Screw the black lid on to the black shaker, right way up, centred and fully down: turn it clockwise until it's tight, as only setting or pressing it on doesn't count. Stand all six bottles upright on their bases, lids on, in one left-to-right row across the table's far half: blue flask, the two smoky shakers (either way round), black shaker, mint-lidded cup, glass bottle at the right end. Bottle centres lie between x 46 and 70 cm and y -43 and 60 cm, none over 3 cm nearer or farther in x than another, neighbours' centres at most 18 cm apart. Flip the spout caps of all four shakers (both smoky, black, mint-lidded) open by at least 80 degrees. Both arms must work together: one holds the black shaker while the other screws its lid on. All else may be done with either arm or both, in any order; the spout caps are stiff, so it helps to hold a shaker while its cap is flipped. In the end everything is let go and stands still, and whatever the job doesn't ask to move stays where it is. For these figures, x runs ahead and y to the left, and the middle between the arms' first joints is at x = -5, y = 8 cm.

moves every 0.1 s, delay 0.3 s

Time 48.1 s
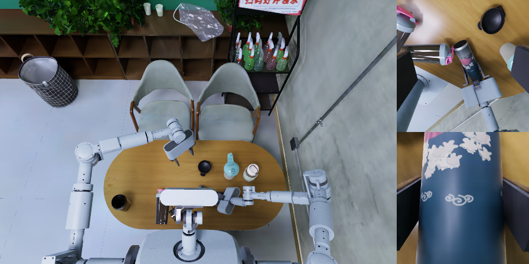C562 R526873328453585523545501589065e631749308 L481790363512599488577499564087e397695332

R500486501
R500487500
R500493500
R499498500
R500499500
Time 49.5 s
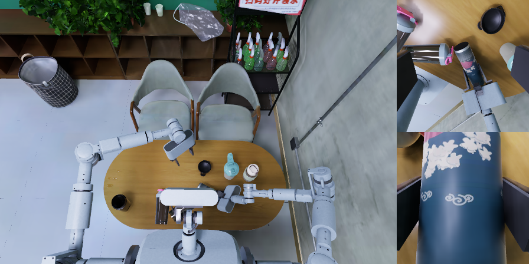C562 R521864335452584527554504584065e629748309 L481790363512599488577499564087e397695332

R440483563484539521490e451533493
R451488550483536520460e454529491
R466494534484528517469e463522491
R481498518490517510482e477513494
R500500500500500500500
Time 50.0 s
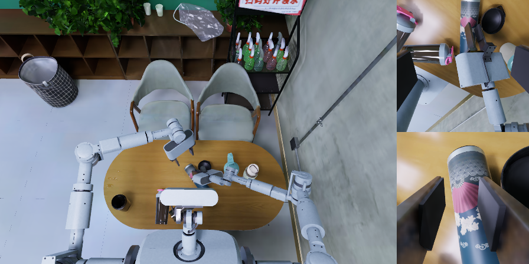C562 R489855370448574543585545526019e610762307 L481790363512599488577499564087e397695332

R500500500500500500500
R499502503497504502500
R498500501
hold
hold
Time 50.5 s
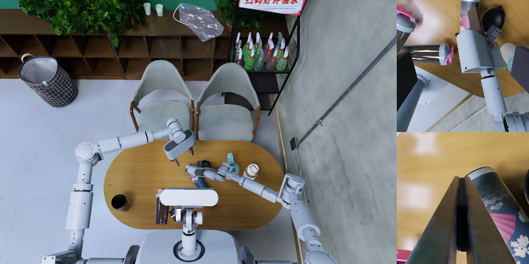C562 R485854374447573544583555509000e602767305 L481790363512599488577499564087e397695332

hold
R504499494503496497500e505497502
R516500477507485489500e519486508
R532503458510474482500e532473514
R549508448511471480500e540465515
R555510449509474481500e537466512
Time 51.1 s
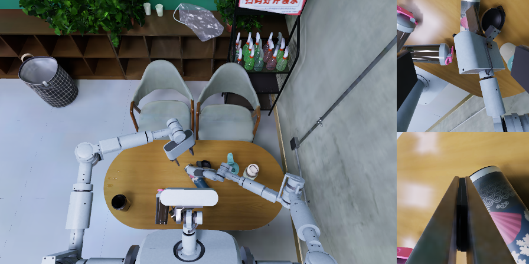C562 R487854369448575542585547521000e605763307 L481790363512599488577499564087e397695332

R541508465505483487500e524476507
R517502488501494495500e510490503
R504500500
hold
hold
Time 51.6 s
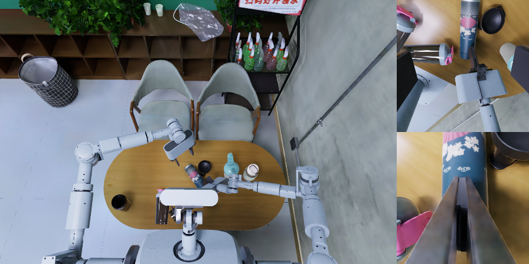C562 R509859348456584533580519557000e619751312 L481790363512599488577499564087e397695332

hold
R500500500500500500540
R500500500500500500540
R500500500500500500540
R500500500500500500540
R500500500500500500536
R500500500500500500517
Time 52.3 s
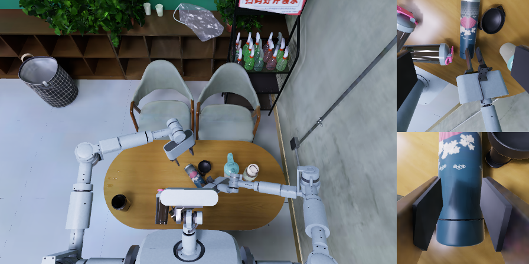C562 R509859348456584533580519557052e620751312 L481790363512599488577499564087e397695332

hold
hold
hold
hold
hold
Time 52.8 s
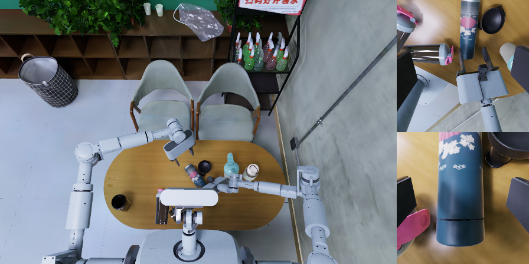C562 R509859348456584533580519557088e619751312 L481790363512599488577499564087e397695332

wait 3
R497505502
R494510504
R493511505
R493511504500499500500
R493511504
R493511504
R495507502
R496508502
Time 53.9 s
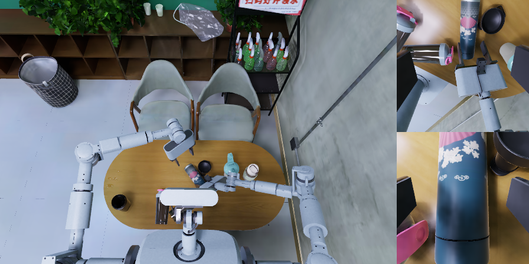C562 R504863351455583533579519558088e614753312 L481790363512599488577499564087e397695332

R495511504
R494512504
R494512504
R494512504
R494512504
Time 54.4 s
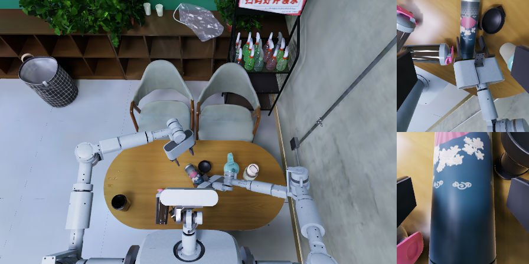C562 R501868353455583533579519558088e609756312 L481790363512599488577499564087e397695332

R495507502
R498504501
R499503501
R499502500500500500460
R499501500500499500460
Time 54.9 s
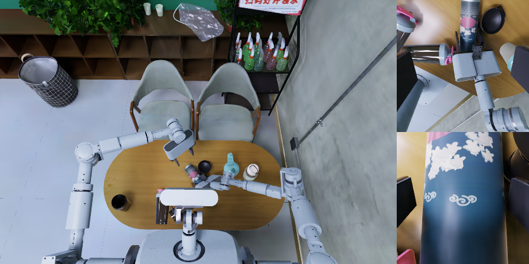C562 R499873355455583533579520558088e605758312 L481790363512599488577499564087e397695332

R500500500500500500460
R501500500500500500460
R501501500500500500460
R500500501500500500460
R500494500
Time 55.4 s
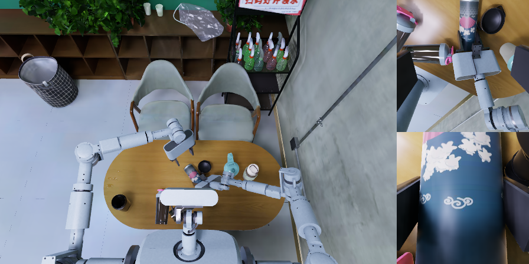C562 R498873355455583533579520558065e604758312 L481790363512599488577499564087e397695332

R500488500
R500486500
R500486501
R500486501
R500489501
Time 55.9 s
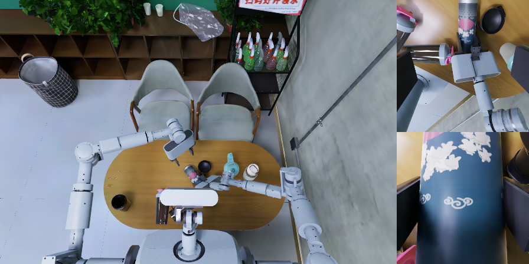C562 R498870354455584532578519559065e605757313 L481790363512599488577499564087e397695332

R500489500
R500487500
R500486501
R500486501
R500486501
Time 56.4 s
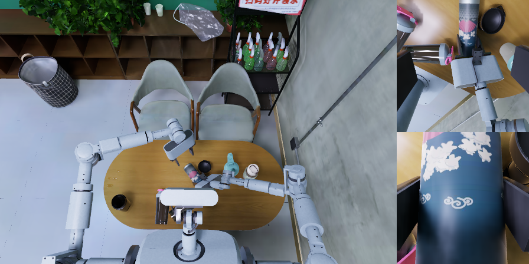C562 R498864354455584532578519559065e608753314 L481790363512599488577499564087e397695332

R500489501
R500495501
hold
hold
hold
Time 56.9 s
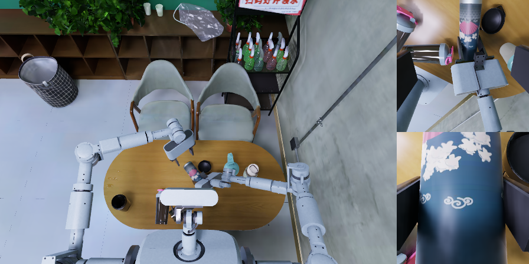C562 R499858354455584532578519559065e610751315 L481790363512599488577499564087e397695332

R496499508499505502490e498503499
R490495529497516508490e493509496
R486492550494526515490e488514494
R488492557492531518490e485517492
R495496550492529516490e486516492
R498499531494519510490e490510495
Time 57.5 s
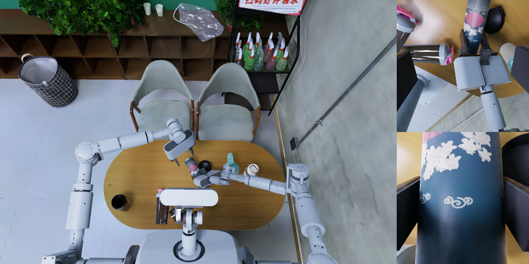C562 R495856367453580539587533538065e608753314 L481790363512599488577499564087e397695332

R499500511498507503490e495504498
hold
hold
hold
hold
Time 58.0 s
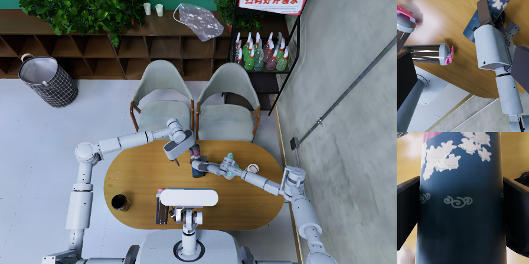C562 R494855382454576547587548508065e603758312 L481790363512599488577499564087e397695332

R495499499499501502490e498502499
R479495498495506508490e490508496
R459489497490513516490e479515492
R444484495486518522490e470521487
R435481494481522526490e462525481
R432479493476526530490e456527476
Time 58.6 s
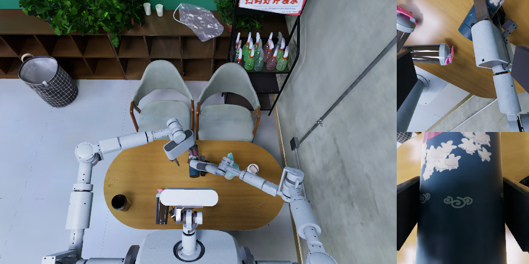C562 R485852382449573546581559495065e597762309 L481790363512599488577499564087e397695332

R434479492472528532490e453526472
R440483492468530533490e451523468
R448488492465531533490e451519466
R457494491465529530490e453515466
R466500490466527527490e457510468
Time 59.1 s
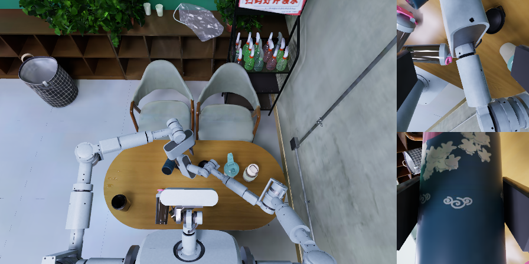C562 R450840379434560545519572433065e575774297 L481790363512599488577499564087e397695332

R473504489468525524490e463507471
R480507489473520520490e470503475
R486507490480515514490e478502482
R492505493488509508490e487501489
R496501497496502503490e495500496
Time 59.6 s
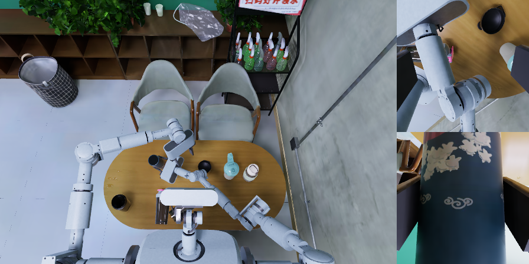C562 R433841375428553545454513412065e555780283 L481790363512599488577499564087e397695332

hold
hold
hold
hold
R500506500500500499506
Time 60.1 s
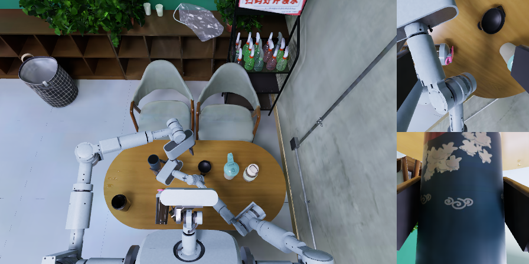C562 R432843373428553545447500415065e550780279 L481790363512599488577499564087e397695332

R501512500
R501513500
R500508500
R499503500
R500504500e504497508
R500503500500500499523e505498508
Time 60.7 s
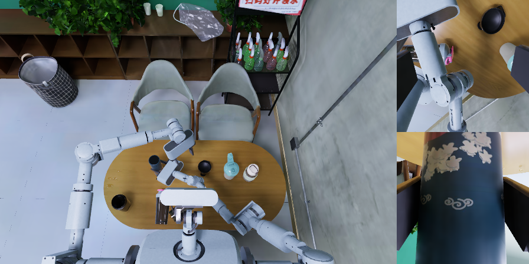C562 R432847373428553545447500415065e549779280 L481790363512599488577499564087e397695332

R500500501501500499523
R500500500500500500509
hold
hold
hold
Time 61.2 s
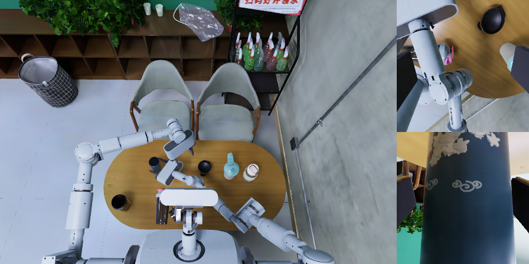C562 R432848373429553545447501415088e550778282 L481790363512599488577499564087e397695332

R504496498
R508492495
R510491495
R510493494
R510493495
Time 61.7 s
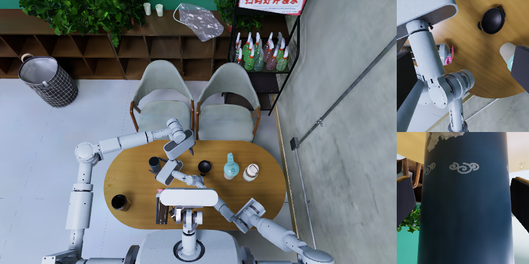C562 R432844373428553545447501415088e552779281 L481790363512599488577499564087e397695332

R509493495e516507498
R509493494e517506499
R510493494
R510491496
R510493495
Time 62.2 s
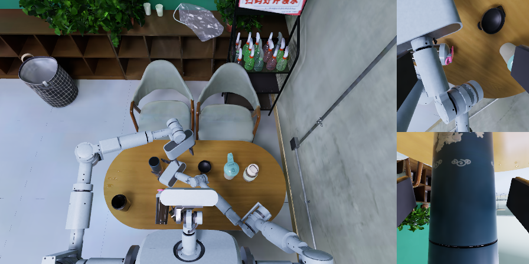C562 R437840369428553545448501415088e559785277 L481790363512599488577499564087e397695332

R510492495
R509493495
R505497497
hold
hold
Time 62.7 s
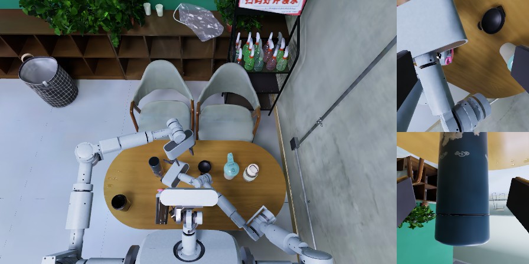C562 R442836366428553545447501415088e564788274 L481790363512599488577499564087e397695332

hold
R500500497500497499500e502500502
R500498489502490496500e508498509
R501494480504481493500e516495518
R504490473505475493500e521492524
R507487470505473494500e522491524
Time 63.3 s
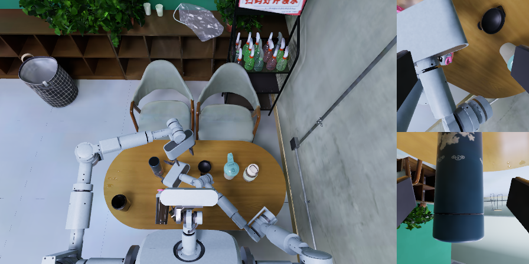C562 R442836363427555540453503412088e567788275 L481790363512599488577499564087e397695332

R508487473505476496500e518491521
R506490484503485499500e512494513
R503497495501495499500e505498505
hold
hold
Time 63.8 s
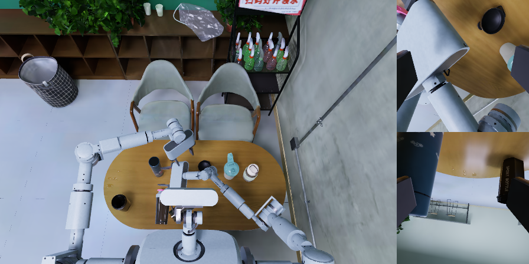C562 R445830349420559511495513401088e575785284 L481790363512599488577499564087e397695332

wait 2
R500501497501499500500e500501499
R498505492505494497500e498500500
R496510485509488494500e493498502
R495514479512484492500e491497502
R494516474515479490500e488496503
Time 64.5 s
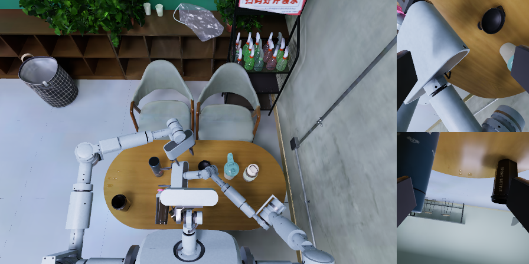C562 R445831347422561510500517401088e575784285 L481790363512599488577499564087e397695332

R495518471517475489500e486495503
R497519470517472489500e485494503
R501520470518470488500e485494503
R503519472518469489500e485494503
R505518475517469489500e485494503
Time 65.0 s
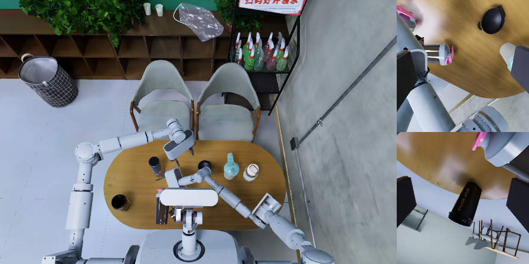C562 R443841333433575498547540421088e570782287 L481790363512599488577499564087e397695332

R508516479516471489500e486493503
R508513482514472491500e487494502
R508511486511475492500e488494502
R508509490509480493500e490495502
R506505494507485495500e493497501
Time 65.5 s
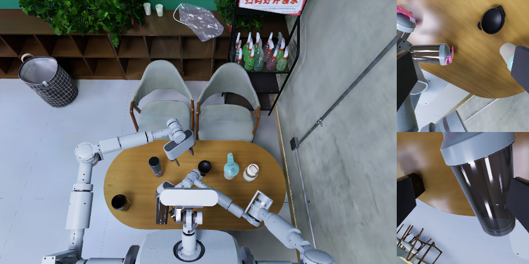C562 R447851319454588491587543476088e562779288 L481790363512599488577499564087e397695332

R504503497503492497500e495498500
Re498499500
hold
hold
hold
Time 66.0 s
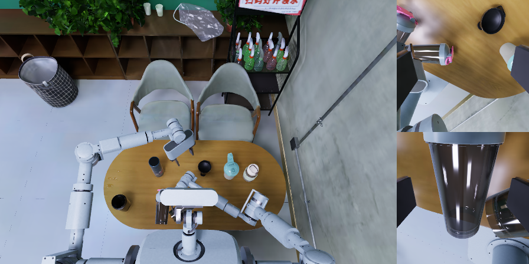C562 R450854316464593491593536501088e559777288 L481790363512599488577499564087e397695332

hold
R498505499
R496511498
R496513497500501500500
R496513496
R496513496
R496511497
R496511498
